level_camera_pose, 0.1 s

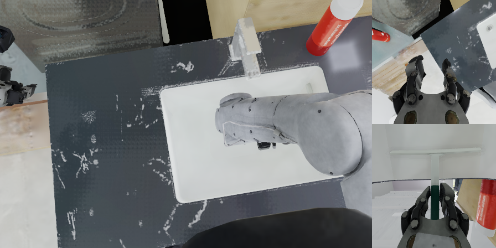R 321 908 272, 84 52 15, -17 -2 99, 22. L -340 729 289, 18 86 47, 94 -1 -35, 44. Camera 928, 0 96 27, 100 0 0
R580727318584552515483498599022 L415682322518586547594499465044

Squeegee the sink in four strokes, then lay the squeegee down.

R581733318584551516482498598000 L415682322518586547594499465045
